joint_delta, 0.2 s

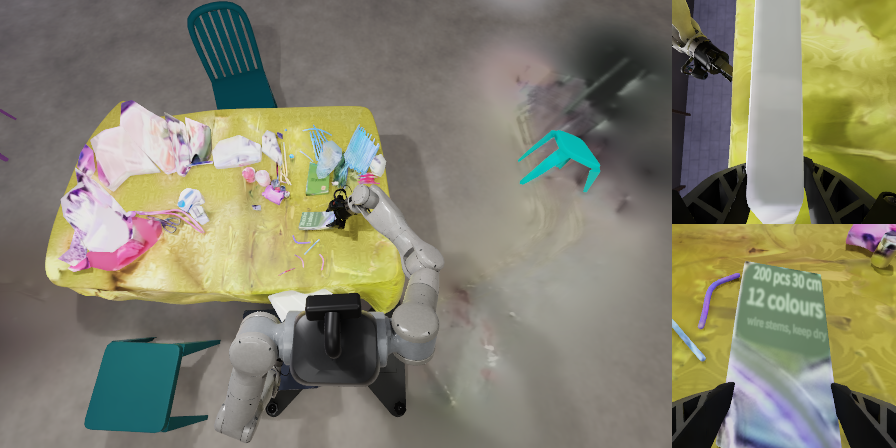R joints -37 -67 32 -64 8 21 64, 489 12 48, 0 64 -77, 100 -1 -1, 65. L joints -41 71 101 -65 87 -2 76, 94 210 -65, 95 -32 -4, -4 1 -100, 26. Camera -19 -15 1275, 37 0 -93, -5 -100 -2

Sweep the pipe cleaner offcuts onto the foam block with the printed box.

R506485497512498501497459 L497504504490503502490474
